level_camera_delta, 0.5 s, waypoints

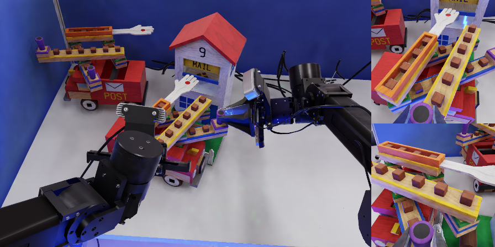R 101 507 495, -95 27 12, 13 0 99, 18. L -57 476 387, 11 43 90, 99 1 -13, 18. Camera 701, 2 73 68, 100 -3 0

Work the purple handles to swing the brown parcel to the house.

R499500497499498502497 L499499501500498499497
